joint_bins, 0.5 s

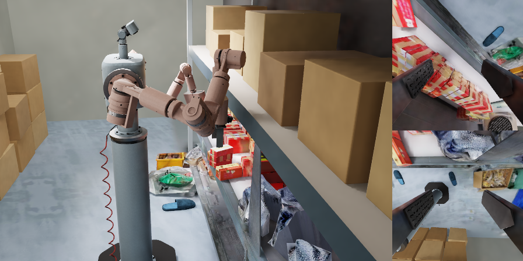R joints -15 47 58 -104 90 138 55, 360 -413 352, 0 2 -100, 0 -100 -2, 82. L joints 47 72 82 106 -19 -134 -40, 428 406 160, 28 -3 -96, -64 74 -21, 82. Camera 85 -1768 893, 13 93 -34, 99 -14 0

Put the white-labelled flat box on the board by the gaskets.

130 177 83 116 101 90 156 251 127 128 128 127 128 128 128 254
